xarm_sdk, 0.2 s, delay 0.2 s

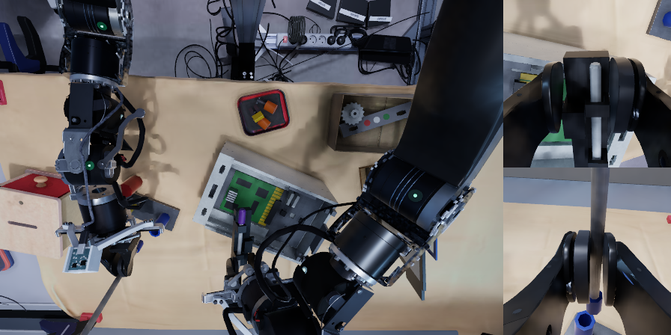R 453 -224 208, 100 1 -5, 1 -100 5, 8. L 472 -23 164, 29 -35 -89, -9 -94 34, 29. Camera 148 1 553, 32 -1 -95, -1 100 -2
right.set_servo_cartesian([452.9, -224.3, 208.0, 134.5, -85.6, 46.2])
right.set_gripper_position(73)
left.set_servo_cartesian([472.3, -23.4, 164.0, 158.9, -17.5, 1.3])
left.set_gripper_position(279)

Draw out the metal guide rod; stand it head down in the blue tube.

right.set_servo_cartesian([463.4, -221.4, 193.2, 175.7, -88.0, 5.1])
right.set_gripper_position(0)
left.set_servo_cartesian([505.6, -7.7, 172.6, 144.4, -13.6, 19.2])
left.set_gripper_position(0)
